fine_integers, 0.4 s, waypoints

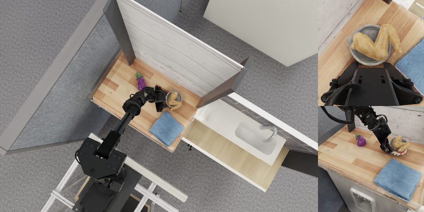R 348 0 26, 28 -36 -89, -79 -61 0, 38. Camera 252 -48 828, 8 6 -99, 55 -83 0
34806,30,2610,25683,-12728,6308,3843

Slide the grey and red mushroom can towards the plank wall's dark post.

37091,-1352,2642,23977,-15129,5848,3947
